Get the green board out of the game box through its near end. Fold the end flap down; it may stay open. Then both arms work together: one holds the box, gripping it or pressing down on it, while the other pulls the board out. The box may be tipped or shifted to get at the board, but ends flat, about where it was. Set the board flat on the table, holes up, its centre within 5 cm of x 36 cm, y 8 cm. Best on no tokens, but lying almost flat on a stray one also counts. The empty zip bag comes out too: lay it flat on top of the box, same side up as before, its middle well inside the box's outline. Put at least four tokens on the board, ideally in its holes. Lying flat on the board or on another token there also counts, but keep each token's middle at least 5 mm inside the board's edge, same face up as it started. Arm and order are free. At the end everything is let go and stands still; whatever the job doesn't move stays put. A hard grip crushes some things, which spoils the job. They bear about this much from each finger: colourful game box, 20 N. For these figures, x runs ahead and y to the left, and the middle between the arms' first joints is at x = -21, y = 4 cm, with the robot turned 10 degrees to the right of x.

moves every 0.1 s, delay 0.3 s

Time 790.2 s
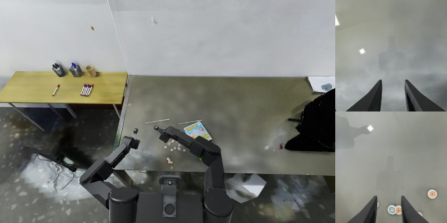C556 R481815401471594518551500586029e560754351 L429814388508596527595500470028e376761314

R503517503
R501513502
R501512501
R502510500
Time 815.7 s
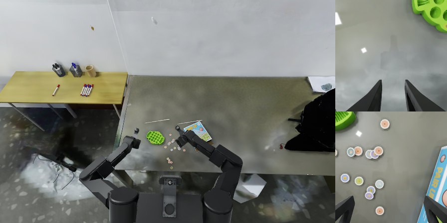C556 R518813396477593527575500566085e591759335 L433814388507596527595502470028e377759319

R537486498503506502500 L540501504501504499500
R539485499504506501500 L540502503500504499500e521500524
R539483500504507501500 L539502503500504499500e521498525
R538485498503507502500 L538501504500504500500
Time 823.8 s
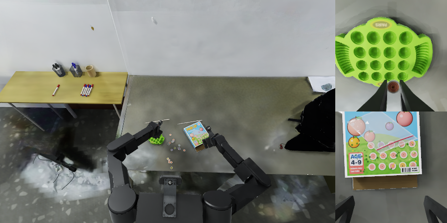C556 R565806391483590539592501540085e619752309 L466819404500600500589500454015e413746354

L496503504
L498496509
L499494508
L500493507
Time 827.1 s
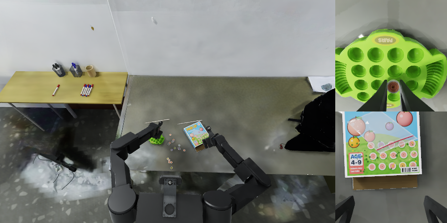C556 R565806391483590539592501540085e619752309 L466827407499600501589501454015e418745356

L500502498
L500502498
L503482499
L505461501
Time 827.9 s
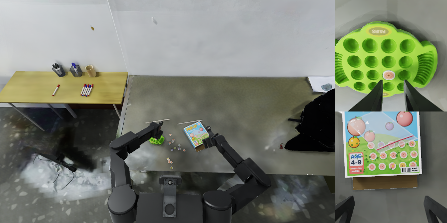C556 R565806391483590539592501540085e619752309 L467824405498600497589500455025e417744356

L543497510509503495500
L539499509508502496500
L534506510507500496500
L527510511507500497500
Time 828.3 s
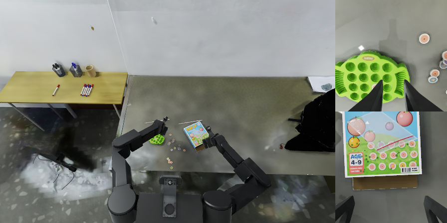C556 R565806391483590539592501540085e619752309 L480815412506599513589501455025e422742358

L519511508505499498500
L509514503
L502515502
L497516502
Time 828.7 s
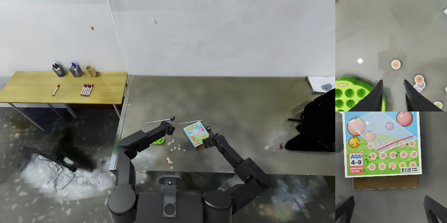C556 R565806391483590539592501540085e619752309 L493817415512597523588501453025e431745359

L499514501
L500508501
L501506500
L500507501
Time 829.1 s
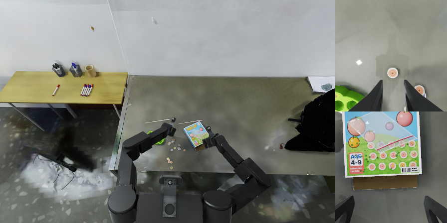C556 R565806391483590539592501540085e619752309 L495822416512596524589500455025e434748358

L500507500
L500508499
L500508500
L500508500
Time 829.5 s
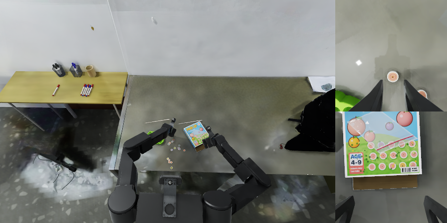C556 R565806391483590539592501540085e619752309 L495825417512596525589500455025e435749358

L500505499
L500503499
hold
hold
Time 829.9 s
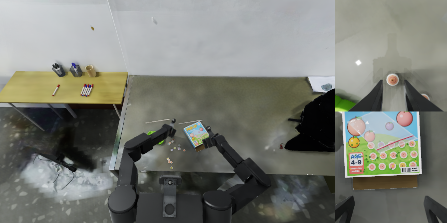C556 R565806391483590539592501540085e619752309 L495828417512596524589500455025e437750358

L500503501
L500506503
L501508502
L500508501
L499508499
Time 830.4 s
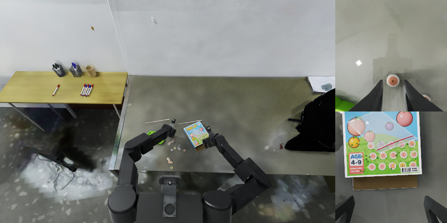C556 R565806391483590539592501540085e619752309 L495828417512596525589500455025e437751358

L498507498
L499505498
L500503498
L500503498500501500482
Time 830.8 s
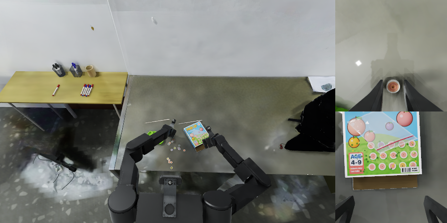C556 R565806391483590539592501540085e619752309 L496831417512596525589500455025e439752357

L500503498500501500482
L499503498500500501492
L498503498500500501494
L500503498500501500493
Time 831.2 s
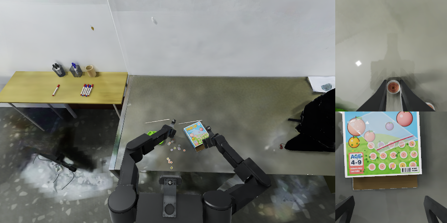C556 R565806391483590539592501540085e619752309 L496831417513596525589500455016e439752357

L499503498500501500493
L499483498
L498463498
L496448500500502500490
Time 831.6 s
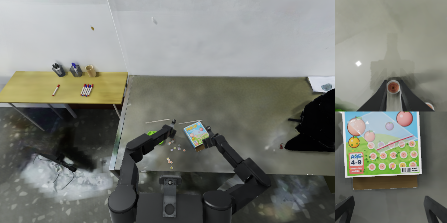C556 R565806391483590539592501540085e619752309 L496831417513596525589500454015e438752357

L489440506501501500490
L478457505498501500490
L470479498494501501490e473490497
L467491498494500502490e478496496
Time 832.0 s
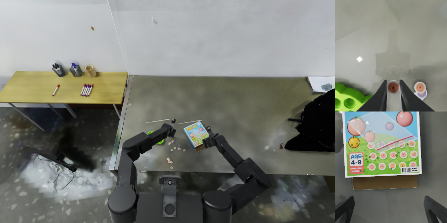C556 R565806391483590539592501540085e619752309 L494821415510597522589501454015e433748358

L468494499494499502490
L467495496493500502490
L467494500495499502490
L463494502495498503490
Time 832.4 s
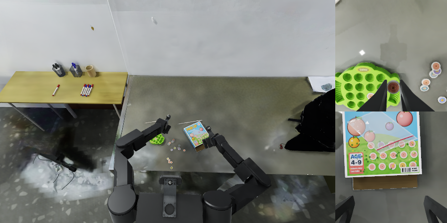C556 R565806391483590539592501540085e619752309 L484814415506599516589502454015e425743358

L466495502494499503490
L469497503495499503490
L477497504498498502490
L486502505
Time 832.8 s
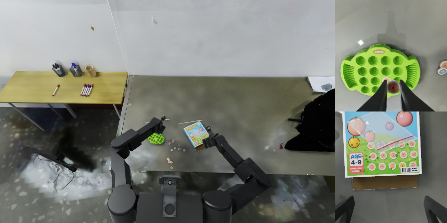C556 R565806391483590539592501540085e619752309 L473815412503600505588500453015e419742357

L493506504e502494503
L494509502e504495503
L492506503
L496501506
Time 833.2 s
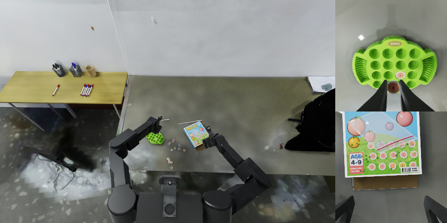C556 R565806391483590539592501540085e619752309 L465817413501600500589499454015e417741357

L499503504
L501502503
L501504501
L500506501
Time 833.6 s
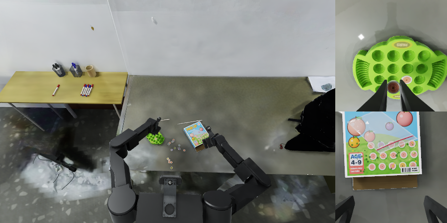C556 R565806391483590539592501540085e619752309 L463820413500600500589500454015e418741357

L499507500
L500504499
Le503496502
Le503495502
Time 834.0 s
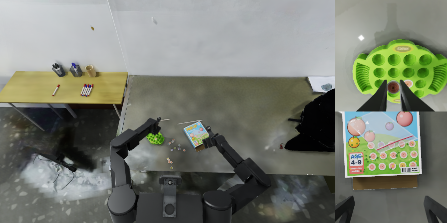C556 R565806391483590539592501540085e619752309 L463821414500600501589500454015e419741357

L500497501
L502493505
L502493505
L502494504
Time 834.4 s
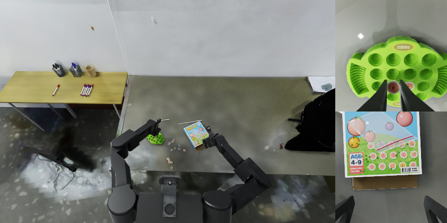C556 R565806391483590539592501540085e619752309 L463825412500600499589500454015e419742357

L502497502
hold
hold
hold
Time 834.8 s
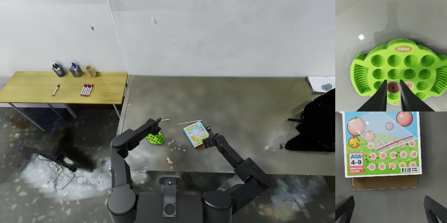C556 R565806391483590539592501540085e619752309 L463823413500600500589500454015e419741357

hold
L500502501
L500504501
L499506501
L499507500
L498509500
L499510499
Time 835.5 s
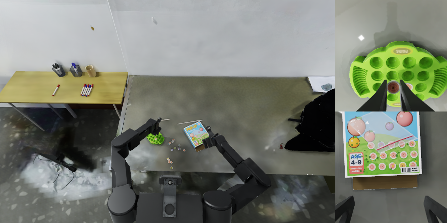C556 R565806391483590539592501540085e619752309 L464823414500600501589500454015e420741358

L498509498
L497508496
L497507496
L498507495
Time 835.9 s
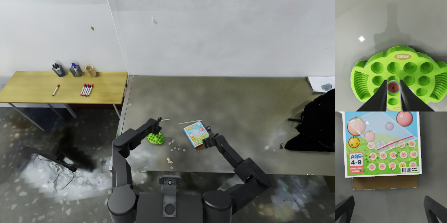C556 R565806391483590539592501540085e619752309 L464824415501600502589500454015e422741358

L498507495
L498507495
L498506496
L498503499
L498500500
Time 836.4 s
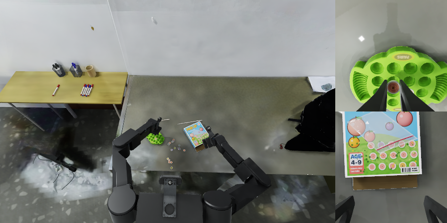C556 R565806391483590539592501540085e619752309 L464825415500600501589500454015e422741358

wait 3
L500501500
L500503500
L499504500
L498505500
L500504501
L501503502
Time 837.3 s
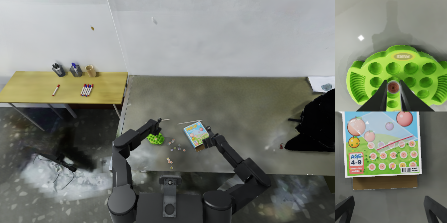C556 R565806391483590539592501540085e619752309 L464826414500600501589500454015e422742358

L502502502
L502502501
L502501501500500501514
L501501500500500501512
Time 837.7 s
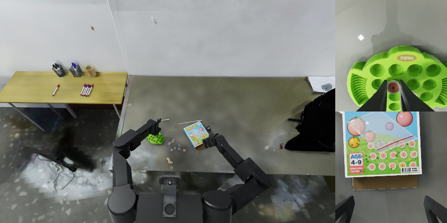C556 R565806391483590539592501540085e619752309 L463827414500600500589500454015e422743358

L502501500500500500510
hold
hold
hold
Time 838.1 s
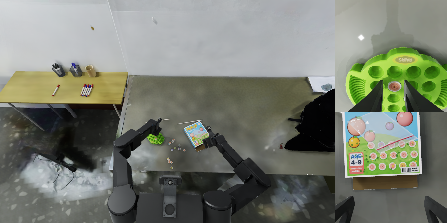C556 R565806391483590539592501540085e619752309 L464827415500600501589500454025e423743358

L502481499
L504461498
L519461491504503497500
L526469488508504495500
L529484480506505495500
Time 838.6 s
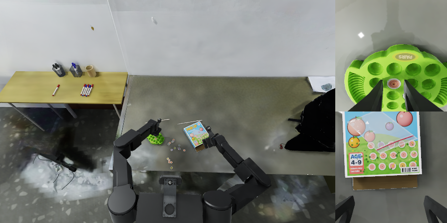C556 R565806391483590539592501540085e619752309 L464826413498600498589501455026e422742358

L531492475505505496500
L530496475505504496500
L527497475504505495500
L528497475504504495500
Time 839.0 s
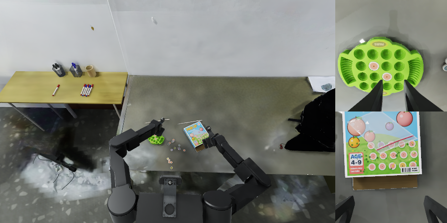C556 R565806391483590539592501540085e619752309 L471817409501600506589502454026e418739358

L528495475505503496500
L528495476505504496500
L531496474504505495500
L533497473505504495500
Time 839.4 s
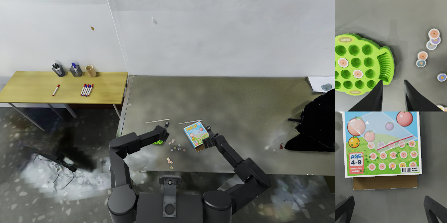C556 R565806391483590539592501540085e619752309 L481817400505599513587502451026e417742356

L533497473504505496500
L531504475503506496500
L523510481503504497500
L515513482501502498500
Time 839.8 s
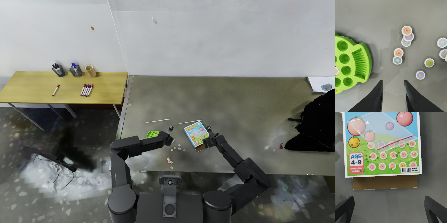C556 R565806391483590539592501540085e619752309 L490816392510597521587502450026e419746356

L509513488
L505511495
L502511498
L499511499e501510496
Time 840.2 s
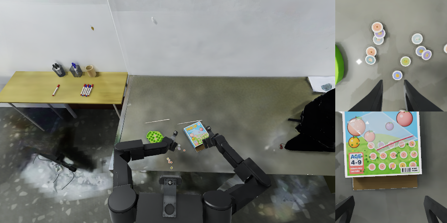C556 R565806391483590539592501540085e619752309 L497821386514596524585500448026e422751355

L498509500e501509496
L500509499
L501503503
L501502504
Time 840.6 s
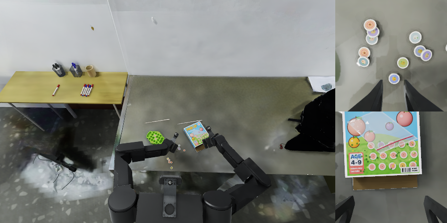C556 R565806391483590539592501540085e619752309 L498825385514596524584501446026e423754354

L501503503
L501503502
L501500502
L501498503
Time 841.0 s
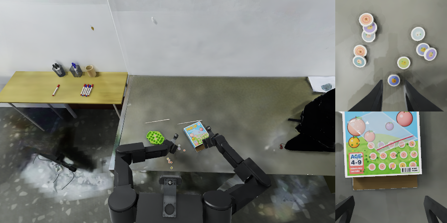C556 R565806391483590539592501540085e619752309 L498828384514596523584501446026e423756353

L501497503
L501497503
L501497502
L501497502
L500498501
hold
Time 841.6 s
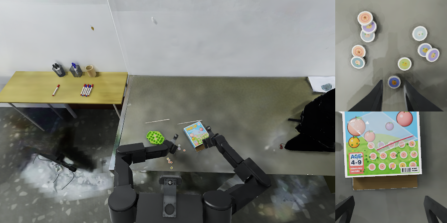C556 R565806391483590539592501540085e619752309 L498829384514596523585501447026e424757352

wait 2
L500502500
L501505500
L500508499
L500510498
